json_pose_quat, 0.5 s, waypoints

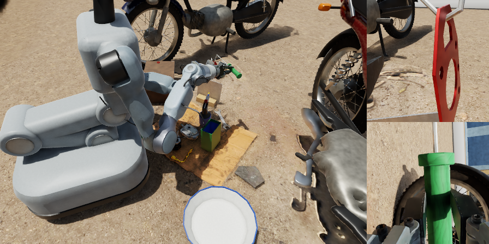R 597 32 460, 92 28 -26, 27 -1 96, 22. L 566 211 373, 85 52 -1, 52 -85 0, 100. Camera -20 -871 1109, 24 66 -71, 94 -35 0
{"right": {"position": [0.597, 0.032, 0.460], "rotation": [0.342, 0.499, 0.616, 0.504], "gripper": 0.022}, "left": {"position": [0.566, 0.211, 0.373], "rotation": [0.192, -0.684, -0.192, -0.677], "gripper": 0.100}}

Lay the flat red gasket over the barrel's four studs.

{"right": {"gripper": 0.001}, "left": {"position": [0.538, 0.195, 0.373], "rotation": [0.194, -0.684, -0.192, -0.677], "gripper": 0.101}}
